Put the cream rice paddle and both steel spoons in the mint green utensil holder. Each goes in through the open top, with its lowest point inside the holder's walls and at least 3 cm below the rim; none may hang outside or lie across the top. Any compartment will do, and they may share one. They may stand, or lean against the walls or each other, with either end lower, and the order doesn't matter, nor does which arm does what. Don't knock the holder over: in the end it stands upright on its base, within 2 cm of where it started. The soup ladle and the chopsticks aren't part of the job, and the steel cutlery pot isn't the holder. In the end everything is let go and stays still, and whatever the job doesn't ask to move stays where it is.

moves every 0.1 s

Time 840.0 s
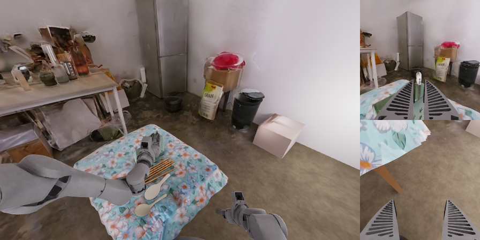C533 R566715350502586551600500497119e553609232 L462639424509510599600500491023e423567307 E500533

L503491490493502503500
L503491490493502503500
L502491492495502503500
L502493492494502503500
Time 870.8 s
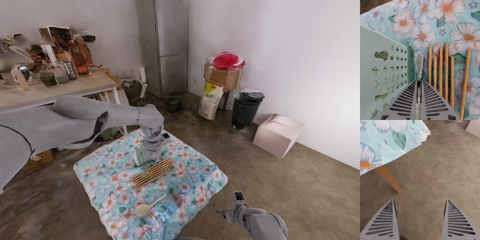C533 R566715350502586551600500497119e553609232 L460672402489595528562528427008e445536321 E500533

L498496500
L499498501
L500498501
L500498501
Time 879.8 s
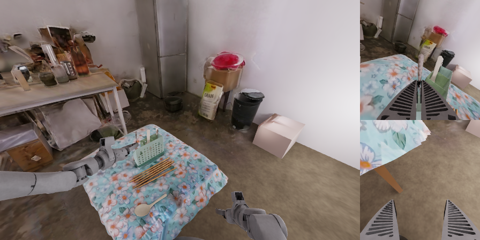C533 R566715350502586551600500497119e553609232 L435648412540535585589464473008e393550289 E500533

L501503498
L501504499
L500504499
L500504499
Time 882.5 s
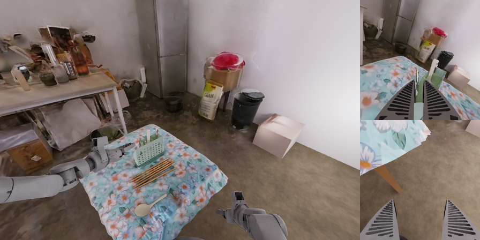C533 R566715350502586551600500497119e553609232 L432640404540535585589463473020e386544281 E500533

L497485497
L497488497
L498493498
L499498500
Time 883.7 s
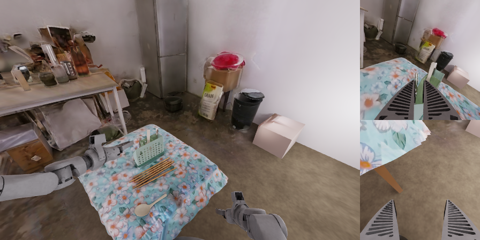C533 R566715350502586551600500497119e553609232 L431636403540535585589464473020e385541279 E500533

hold
hold
hold
hold
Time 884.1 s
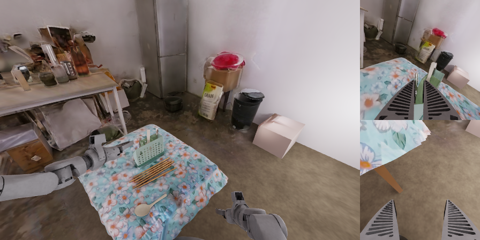C533 R566715350502586551600500497119e553609232 L431636403540535585589464473020e385541279 E500533

done
